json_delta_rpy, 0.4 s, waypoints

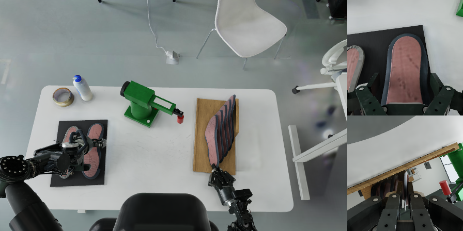R 322 -232 37, 92 29 -27, -17 90 41, 11. L 430 322 47, 49 0 -87, -5 -100 -3, 84. Camera 67 -31 1179, 40 -1 -92, 2 -100 2

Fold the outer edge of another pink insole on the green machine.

{"right": {"position": {"x": 0.7, "y": 4.8, "z": 7.6}, "rotation": {"roll": -0.2, "pitch": 0.4, "yaw": -0.1}, "grip": 0.00}, "left": {"position": {"x": 0.2, "y": -0.2, "z": 11.5}, "grip": 1.00}}
